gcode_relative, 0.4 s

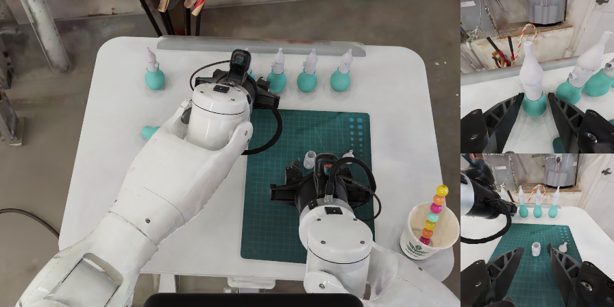R 436 -104 58, 84 2 -53, 1 -100 -2, 41. L 622 6 24, 77 -18 -62, -25 -97 -4, 47. Camera 0 0 855, 49 4 -87, 3 -100 -2

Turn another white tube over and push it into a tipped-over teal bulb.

T1 G91 G1 X0.0 Y0.0 Z0.0 A0.0 B0.0 C0.0 S42.0
T2 G91 G1 X-39.2 Y16.3 Z19.4 A-3.5 B2.6 C1.8 S46.8
